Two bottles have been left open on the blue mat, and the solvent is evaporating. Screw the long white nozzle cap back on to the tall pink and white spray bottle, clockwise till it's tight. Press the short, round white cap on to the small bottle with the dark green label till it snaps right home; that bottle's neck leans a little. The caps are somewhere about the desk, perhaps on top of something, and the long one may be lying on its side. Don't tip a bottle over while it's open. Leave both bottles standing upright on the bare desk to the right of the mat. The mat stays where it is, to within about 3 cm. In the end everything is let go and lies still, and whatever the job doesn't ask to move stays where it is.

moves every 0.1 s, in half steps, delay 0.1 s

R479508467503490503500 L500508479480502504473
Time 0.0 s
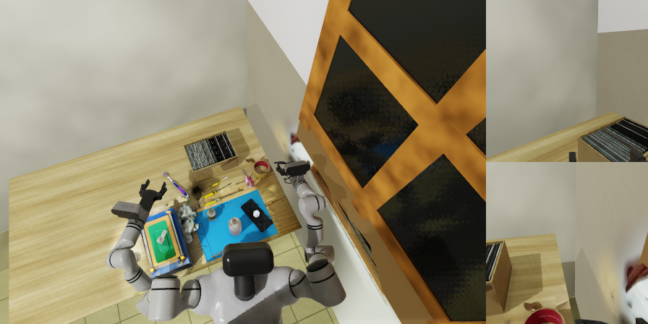C561 R547794408482558580597500523065e568783301 L410766373516527595599500483064e415782269

R455514433505480504500 L502518457461504511473
R440526405504474507500e528526406 L500518444449508523483
R435526395506470508500e541518391 L498522437443510523500
R446528392507470506500 L497518434443510525500
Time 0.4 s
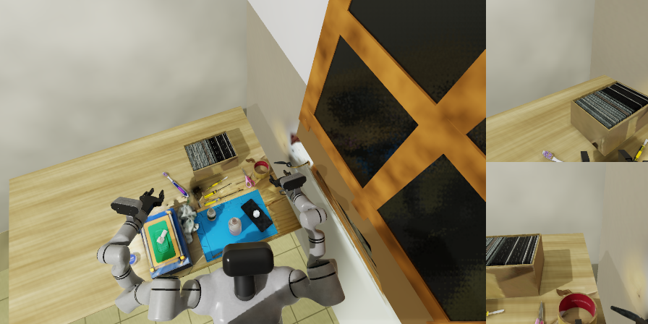C561 R533798391464552577591501542065e570786287 L411772362517559579598501479038e399769274

R448526395507472506500 L497518432441508522500
R444526394506472508500 L497516432441510522500
R440526394505472510500e552470394 L497516434442510520500e457372539
R441526395506472508500e565458407 L498514435442508520500e473378536
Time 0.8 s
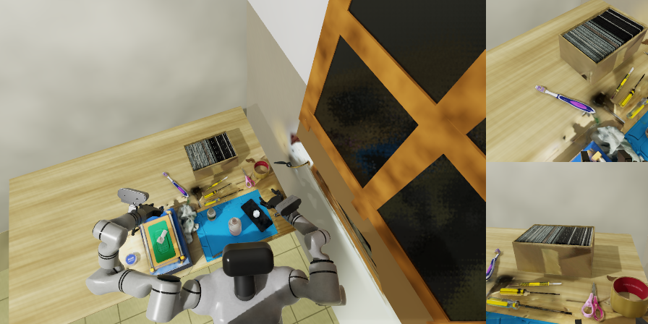C561 R519802368443545569578503562065e576785265 L412777347511590543596502472038e387747286

R450530393508470502500 L494512436444508521500
R446528394507472506500 L498512437444510519500
R446528394504472507500 L500514435443508516500e524436561
R451526404502474507500 L502512442447506516500e524446551
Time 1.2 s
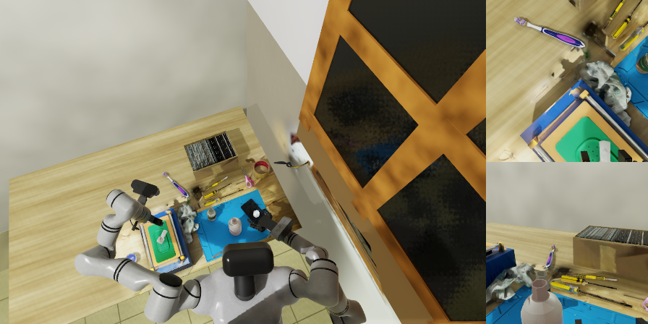C561 R505807346427538557561500579065e585777251 L411782331499600500594501465038e387730296

R459524415503478505500 L502508452456506514500
R478516454499490502500 L503504476477504508500
R499508489 L506500495494502500500
hold
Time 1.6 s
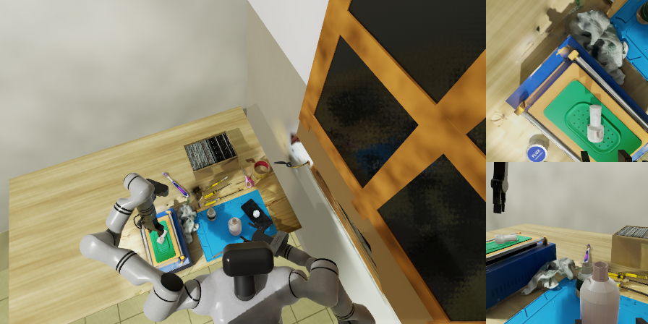C561 R500810335421536550553501585065e589773247 L411783326492598481593500463038e390725303

hold
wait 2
L508530509
L513562520
L515584521500498500500
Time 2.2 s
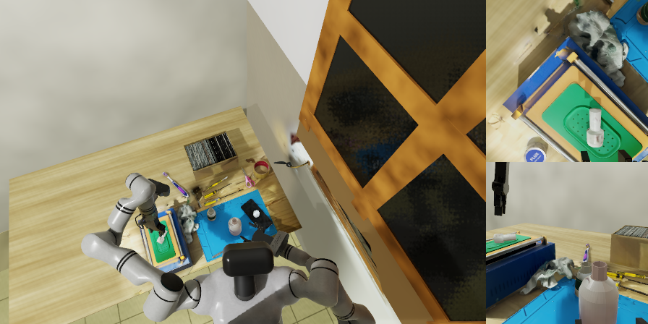C561 R500810335421536550554500584065e589773247 L412789328492598481593500463038e391727303

L514590517e501524498
L507568504e493504489
L499540498
L497518497502498501462
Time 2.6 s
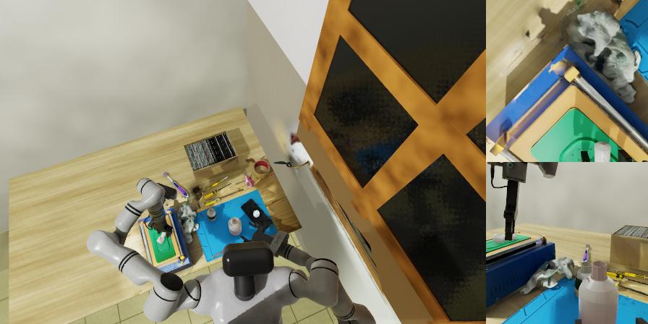C561 R500810335421536550554500584065e589773247 L414803329492598480593500464038e391731303

L498506499500500500462
L499502502500500500476
L499502502500498500482
L499500502502500501482
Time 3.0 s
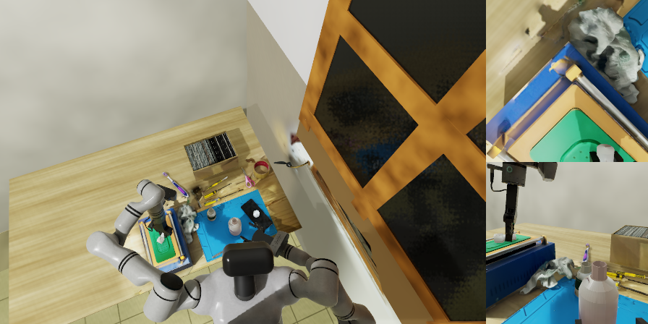C561 R500810335421536550554500584065e589773247 L413804329492598480593500464018e391732303

L499500502502500501482
hold
hold
hold
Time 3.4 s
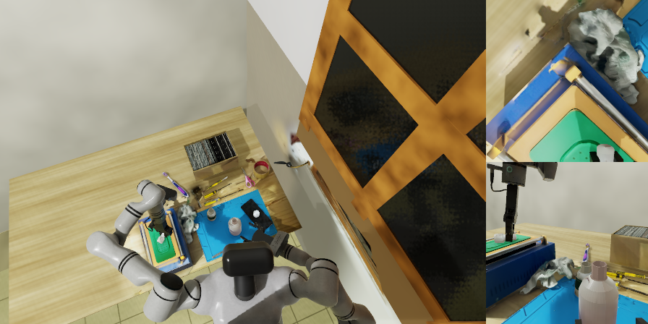C561 R500810335421536550554500584065e589773247 L414804329492598481593500464018e390731301

hold
L516474503507506492490
L534448506516512482490
L564434511527518471490
L586434513534522462490e470474447
L602452516535526458490e474502446
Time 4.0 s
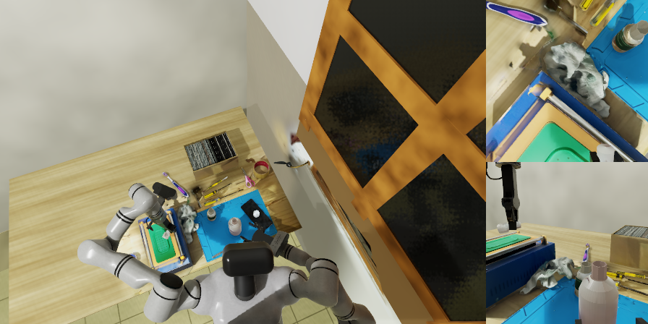C561 R500810335421536550554500584065e589773247 L427791332512599500587489451018e386730295

L612470516538526457490
L619480514538528455490
L621480515536526454490
L623478516536526454490
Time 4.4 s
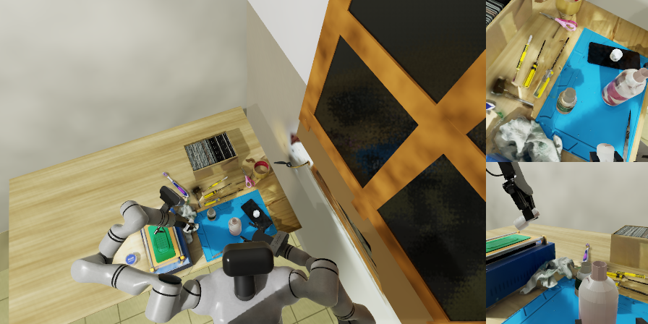C561 R500810335421536550554500584065e589773247 L451785337544587522570482431018e384739285

L623478516536526454490
L616484516538528451490
L610488516540528449490
L597496512539526447490
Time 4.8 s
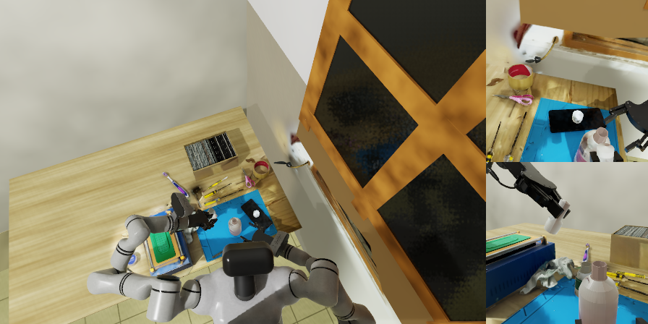C561 R500810335421536550554500584065e589773247 L475781341575559531546488412018e392760278

L588498512539528447490
L572500509528522454490
L563496506522518461490e581558501
L537496501511510478490e549532504
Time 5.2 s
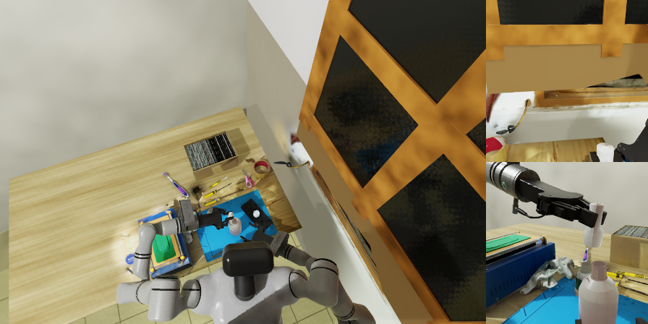C561 R500810335421536550554500584065e589773247 L489782344593525527527501404018e406777272

L516494496500504492490
L506494495
L503496497
L503496497
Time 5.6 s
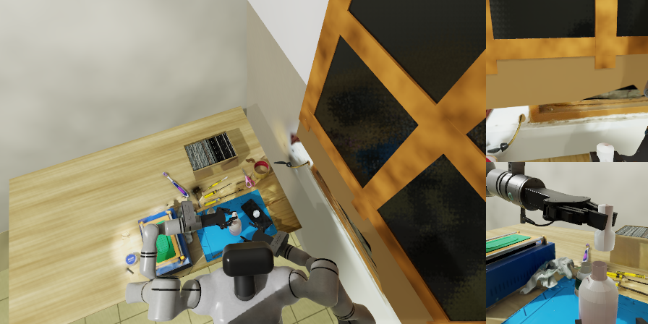C561 R500810335421536550554500584065e589773247 L491782343594522525526500403018e411780272

L503496497
L502496499
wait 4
R478508512 L497516497
R455518524 L492530493
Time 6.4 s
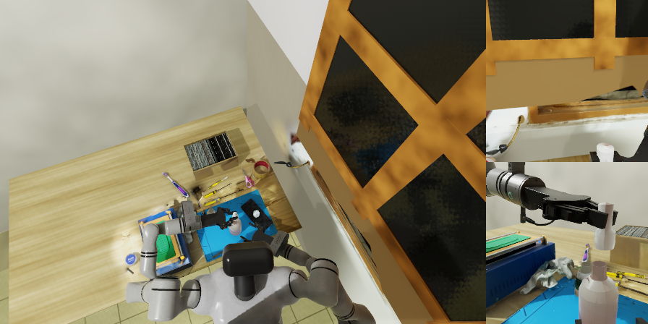C561 R499811336422537550554500584065e587775249 L491782343595521525525502403018e411781272

R443514529 L491536495
R448510528 L496530499
R453510526 L498530499
R455510524 L498530499
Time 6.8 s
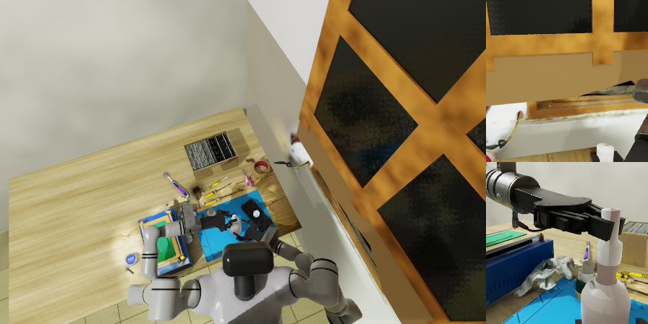C561 R490815341422537550554500584065e581781253 L490788342595521525525501403018e412781270

R471502514e493512525 L498520499498498501528
R486496504e506502514 L498508499498498501528
L498504501500500500522
L499504502500500500506
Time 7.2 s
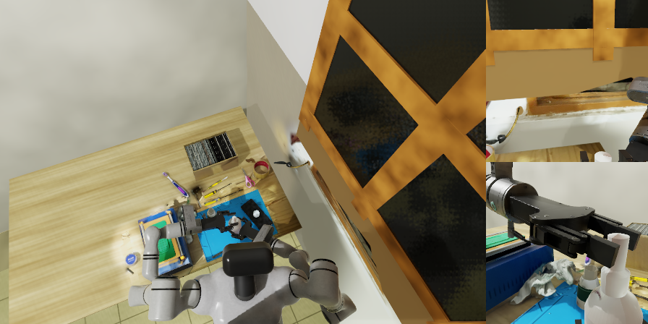C561 R487815343421536550554500584065e578783257 L490790342594521525525501403044e413782270

hold
hold
hold
R498500499502500501460
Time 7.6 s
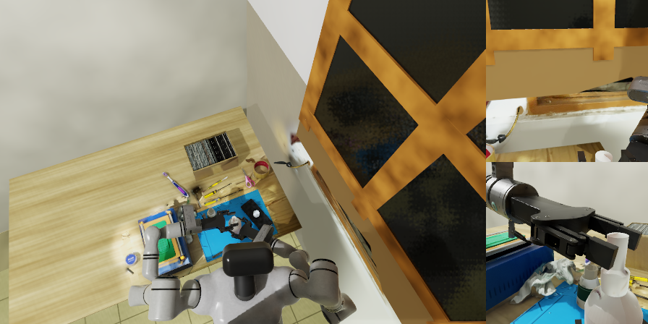C561 R487816343421536550554500584065e579783257 L490791342594521525526500403045e413782270

R498500499502500501460
R500500500500500500460
R500500500500500500460
R500500500500500500460
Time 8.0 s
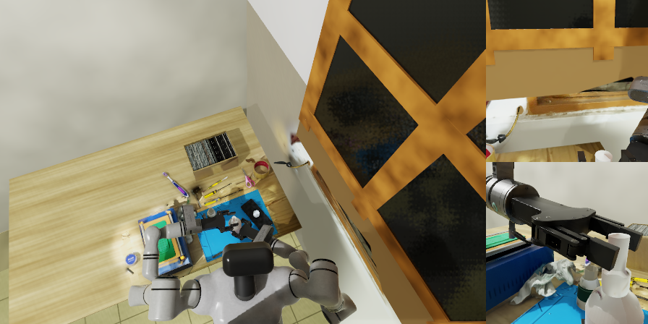C561 R486815343421536550554500584050e579783257 L490791342594521525526500403045e413782270

R500500500500500500460
L498504499494500519500
L498506499491500539500
L498504501491502558500
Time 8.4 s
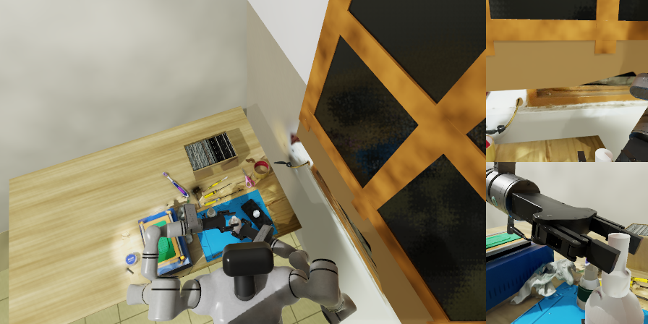C561 R486815343421536550554500584050e579783257 L490791342591535524526498404045e409777276

L495508503488504567500
Re519496512 L494506505494512571500
Re521496514 L494508505495516572500
L496504505500526571500
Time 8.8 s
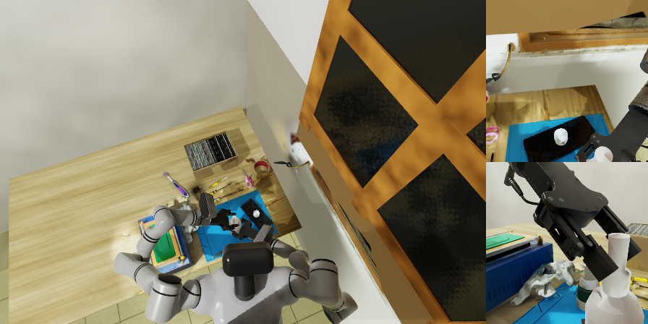C561 R486815343421536550554500584050e580782258 L490794341564576514523499403045e406760301

L496504505500532571500
L498502506500536569500
L501502502501542567500
L504502499500538556500
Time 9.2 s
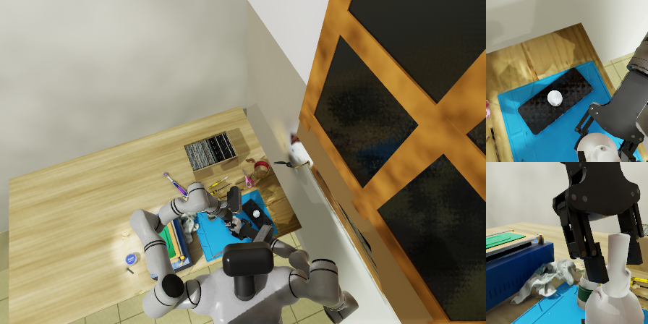C561 R486815343421536550554500584050e581782258 L488797343520598502497503400045e424739325

Re517496513 L505500497499532546500
Re516496511 L502500499501516525500
L505498497502504507500
hold
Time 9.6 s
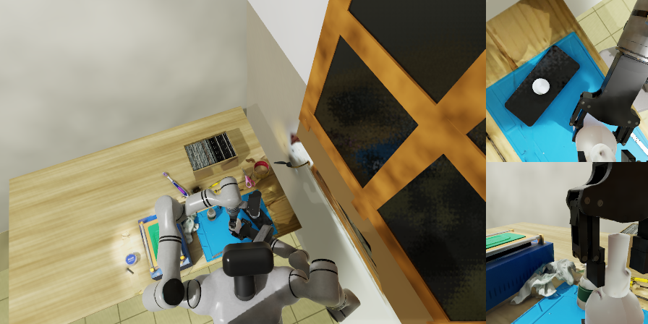C561 R486815343421536550554500584050e583782259 L489797342500600501483501401045e440730330

hold
hold
L499502498
L497506497
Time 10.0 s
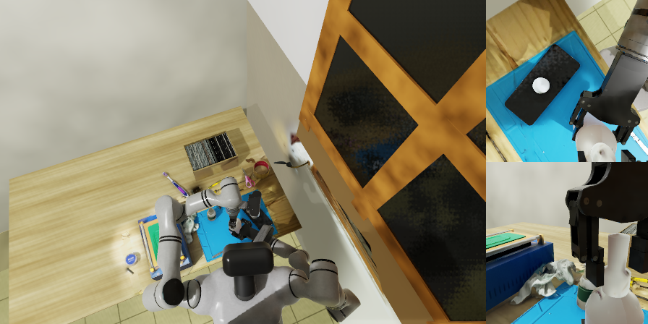C561 R486815343421536550554500584050e583782259 L489797342500600501483501401045e440730330

L497506497500500500460
L498504499500500500460
L500502500500500500468
L501502498500500500476
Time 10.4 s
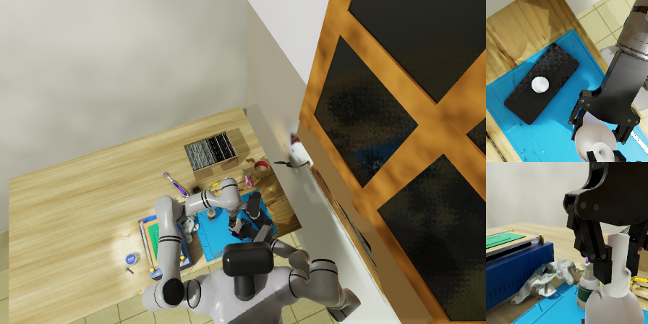C561 R486815343421536550554500584050e583782260 L488797342500600501483501402025e440731330

L500502500500500500476
L500502500498500499476
L500502500498546499490
L500500500500594500490
L500500500500604500490
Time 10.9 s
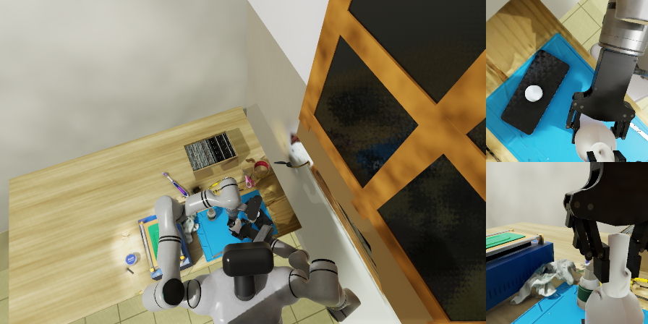C561 R486815343421536550554500584050e583782260 L488797342500600501449501414026e440730330

L499502498499606502475
L499500498499604502475
L501500498499606502475
L501500498500606500490
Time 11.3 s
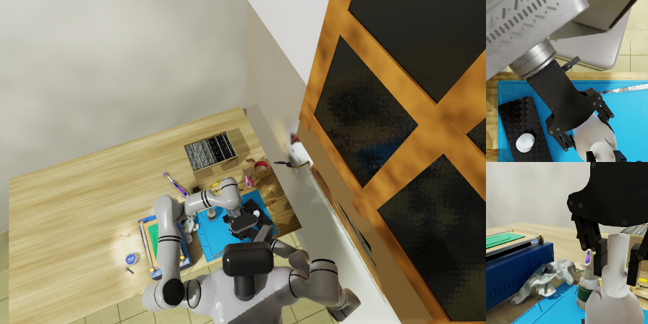C561 R486815343421536550554500584050e583782260 L488798342500600501402500480026e439729330

L499500496500604500490
L499500498500558500490
L499500498498512501490
hold
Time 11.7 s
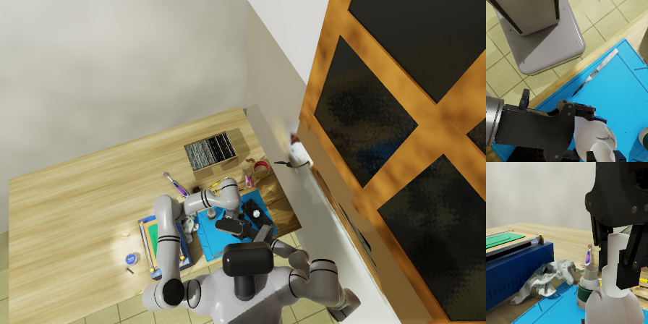C561 R486815343421536550554500584050e583782260 L488798342500600501403500525025e439729330

hold
hold
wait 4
L499498498500500500529
L499496498500500500529
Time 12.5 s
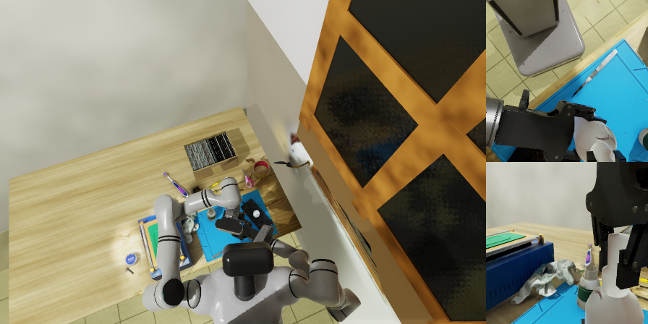C561 R486815343421536550554500584050e583782260 L488798342500600500403500526029e439729330

L500496500501500498524
L503496505502498499507
L503474505502496499500
L503448505501494498500
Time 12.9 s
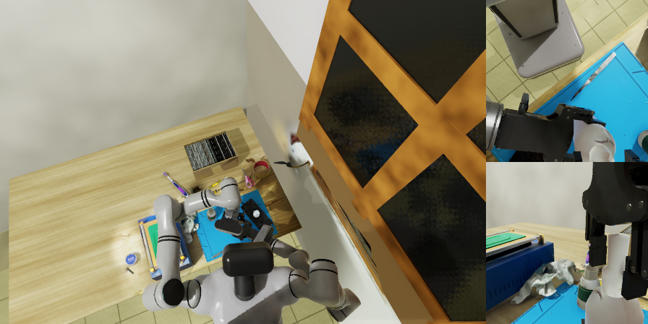C561 R486815343421536550554500584050e583782260 L488796341499600500403499526053e440726330

L502420507501492498500
L502402507502490499500
R505472504e504500501 L507400511501474496500
R508442507e498500499 L509408511499458496500e508424488
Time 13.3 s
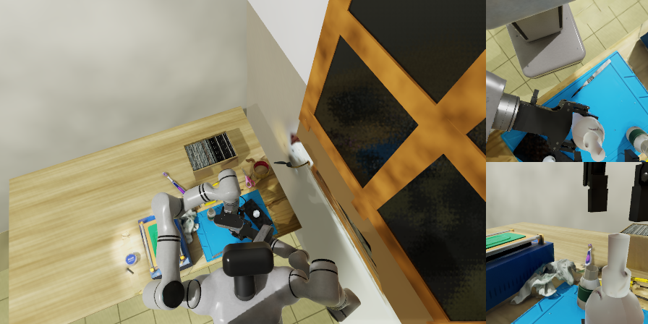C561 R487814343422537550554501584050e583782260 L488778341500600499401501515053e441717329

R536438534502508499490 L514452517498436493500e501450490
R563454556502518501490 L520488523498418491500
R578474569502524501490 L520512523497414491500
R585494571500524500490 L520520523495414490500
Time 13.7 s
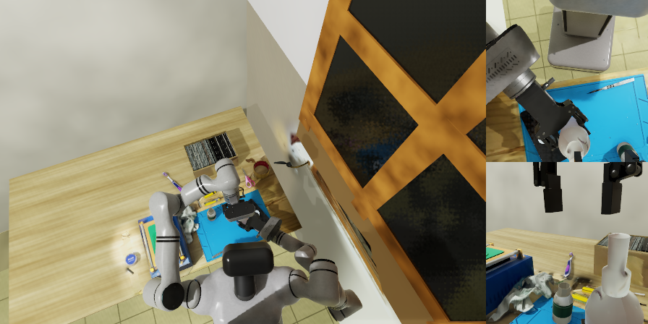C561 R499804354428536559564500577050e584781260 L491773344506600498409505459053e442711328

R589500574500526500490e518494510 L522534525495416490500
R588496576502526501490 L526544526495414490500
R586496576502526499490 L527562527495416490500
R586498576500526500490 L531576528494418492500
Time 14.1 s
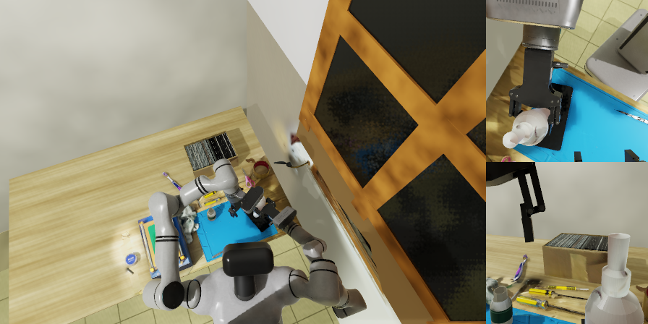C561 R519805370442537572578500563050e587781262 L496782349514599499453506412053e440717329

R574506568501524502490 L531588528494424492500
R563512561501520502490 L534594527496432493500
R537532538501512502490 L534596525496432493500
R513548520 L536596525496432493500
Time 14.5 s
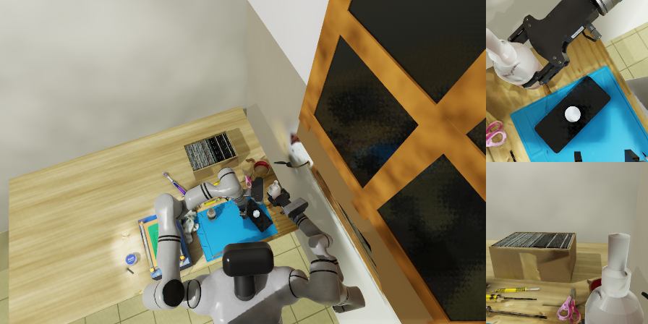C561 R533809382453536580586499551050e587781265 L503801354517598504508503400053e441728330

R503546505 L529580521498446493500
R505528506 L522564517497458495500
R499510504 L513534512499476496500
L507510506501494498500e503518497
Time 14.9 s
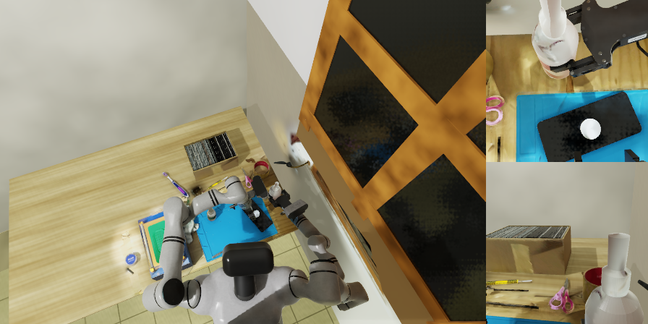C561 R534816383452536580586500551050e589780267 L507814357518598507539499408053e444736329

L503500505e501512498
hold
L500500506
L501498504
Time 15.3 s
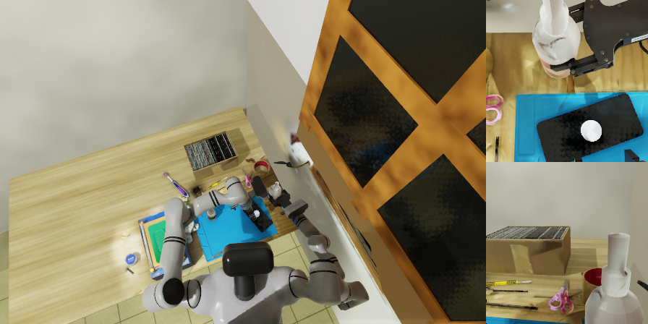C561 R534816383452536580586500551050e590780267 L507814357519598508539500408053e445737329

L501498504
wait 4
R499500498500500500515 L512524508
R499500498500500500515 L527548514
R500500500500500500512 L533564508
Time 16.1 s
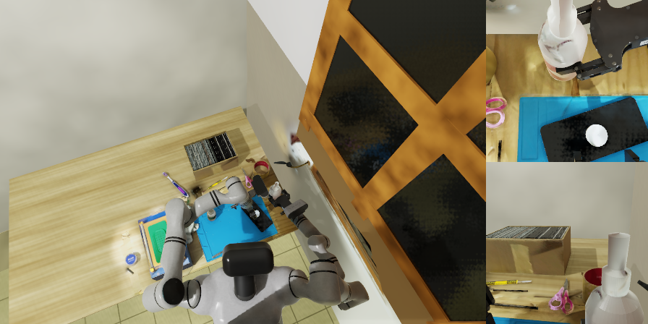C561 R533817383452536580586500551061e590780267 L509818360519598508539500408053e447739328

L534570506
R513486479 L519554499
R525474457 L508534494
R537474446 L503516497500500500460
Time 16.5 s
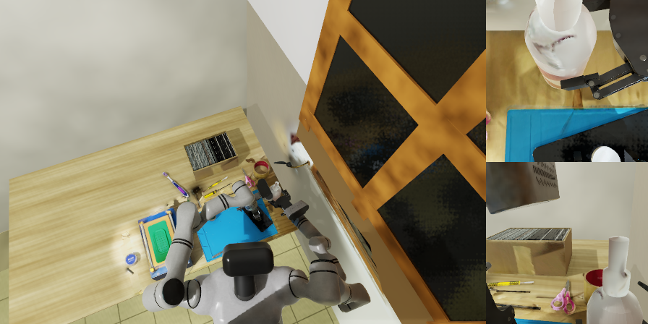C561 R535813379452535580586500551063e592777263 L513829361519598508539500408053e453744326

R539474447 L499506498500500500460
R524488468 L501500498500500500460
R512500489 L501500498500500500471
L501500498500500500471
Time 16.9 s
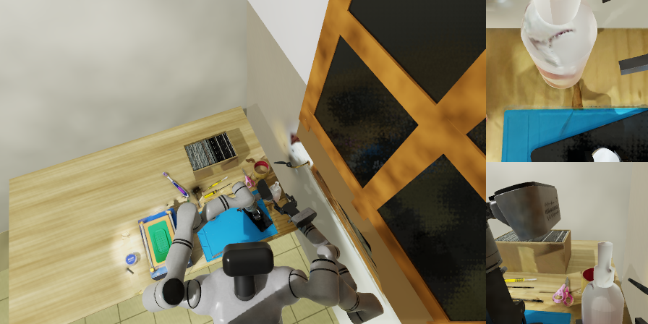C561 R540810372452536580586500551063e597772257 L513830361519598508539500408029e453745326

L501500498500500500471
hold
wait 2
L496472501
L492444500
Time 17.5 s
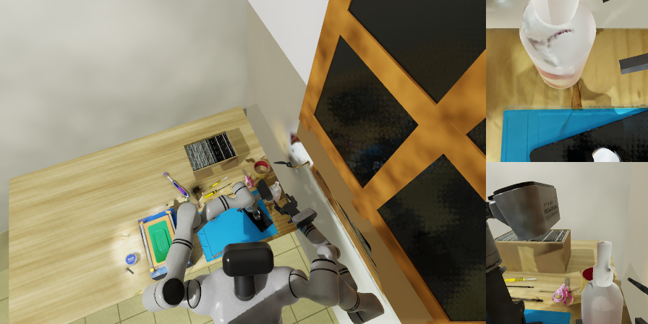C561 R540810372452536580586500551063e596772256 L513828360519598508539500408029e452743327

R470500481498494499500 L485412502
R440500461497486497500 L477394501500502500490
R407502449497480497500 L444408504499506502490
R391502445497476497500 L416432502499510504490
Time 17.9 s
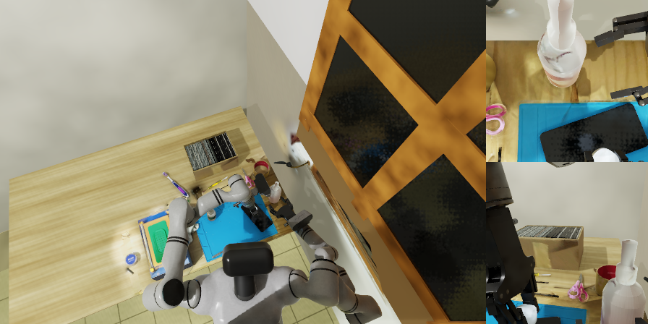C561 R529811365446539575581498559063e592775255 L507809360519598507536499407029e444736329

R378504453494476498500 L391462501496510505490
R374506467494476498500 L385480501495510503490
R369502478499476498500 L381488500495510503490
R368502482499476498500 L382486498494510505490
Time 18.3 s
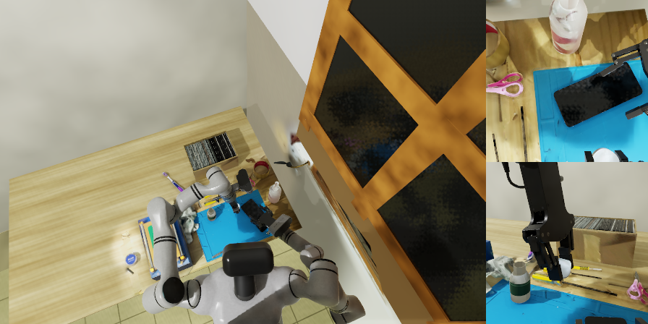C561 R504813356435543563569498573063e581782258 L484804360517599503527498404029e429732328

R366504481496476499500 L384486497494510505490e430504477
R366504479496476499500e454528572 L384486497497510503490e433504474
R380502481496478499500e468518574 L397492497497508503490
R400500487501480496500 L413492497497506503490
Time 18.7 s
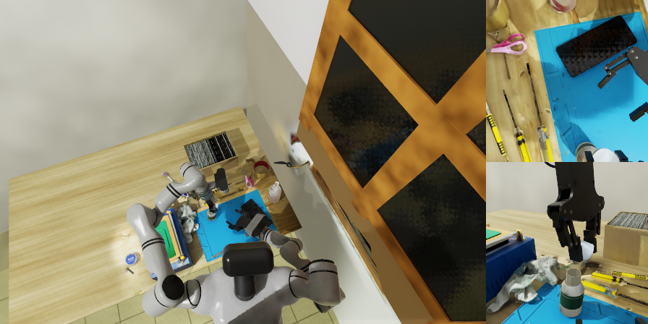C561 R479816352427547549556500583063e571787268 L461801359514599499518496402029e416732324

R442496493500490500500 L455494497
R476494497e495502515 L485498500
R496498501e505500510
hold
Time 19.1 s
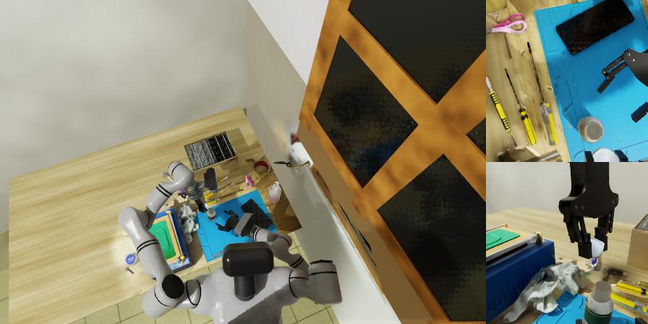C561 R472815351425547546552500585063e568789274 L455801359513599498517496402029e412731322

hold
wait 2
L522520502
L541540504499500498490
L535552500
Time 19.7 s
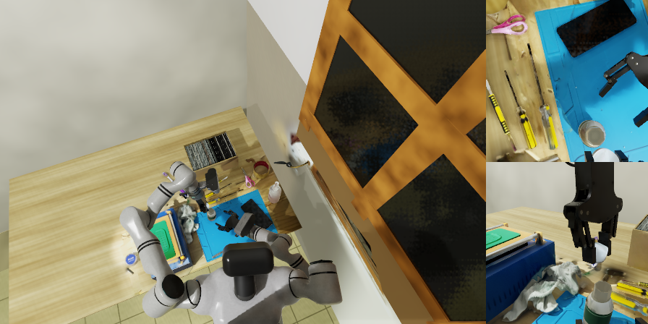C561 R472815351425547546552500585063e568789274 L460805359514599497517495402029e414733322

L519556499
L505548497
L501536496
L499526498
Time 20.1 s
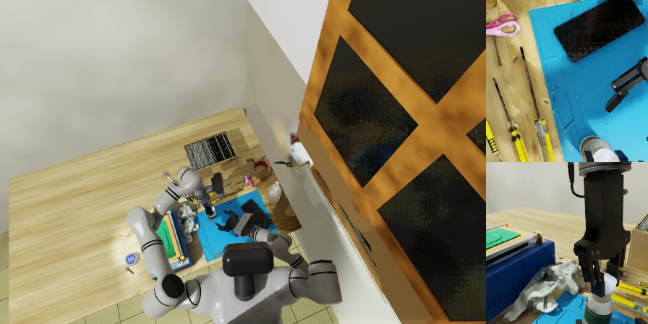C561 R472815351425547546552500585063e568789274 L462813359514599498517495402029e416738323

L499524496
L501518496
L499512496
L501490498
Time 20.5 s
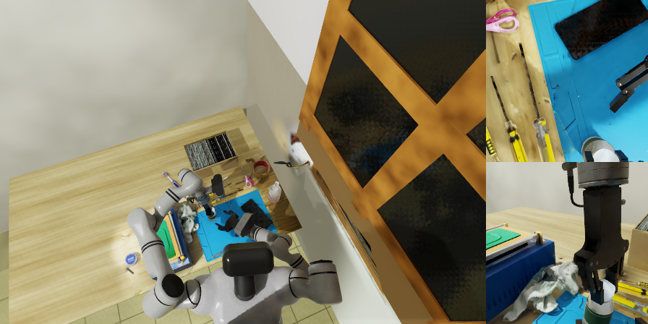C561 R472815351425547546552500585063e568789274 L462816359514599498517495402029e416739322

L502476499
L502478501
L499492502
hold
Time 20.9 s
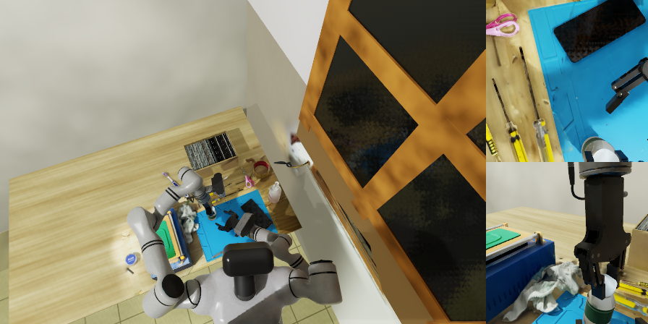C561 R472815351425547546552500585063e568789275 L462813359514599497517495402029e416738323

hold
L498506499
L498512499
Re521496521 L498518499
Re527494527 L499520498
L499512498
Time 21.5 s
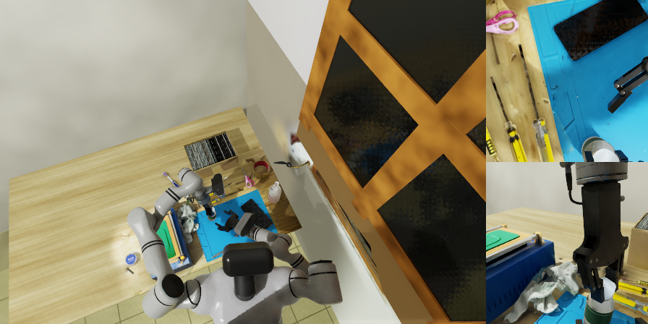C561 R472815351425547546552500585063e570788276 L462815359514599497517495402029e416739322

L499506498
R478512510 L500504500498500499517
R458524523 L500504500498500499517
R440526532e474500559 L502476501500500500514
